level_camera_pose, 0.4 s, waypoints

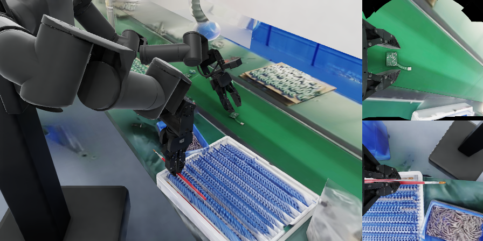R -8 639 650, -3 100 3, 81 0 59, 8. L 241 696 1086, 49 79 -37, -60 0 -80, 57. Camera 736, 1 58 82, 100 -1 0
R498660412497600503581500559008 L560674522549579463440500420057

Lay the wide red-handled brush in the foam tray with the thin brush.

R509660394499600501578500562000 L560674522549579463440500420058
